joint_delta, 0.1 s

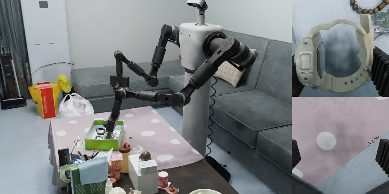R joints -72 92 97 -112 -5 129 -55, 465 -323 188, 1 0 -100, 72 -69 1, 80. L joints -125 -107 138 -51 -10 73 -20, 640 66 63, 22 -12 -97, -48 -88 0, 53. Camera 984 1680 916, -32 -88 -34, -94 34 0

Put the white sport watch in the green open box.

R500500500500500500500501 L503497497519510478503485
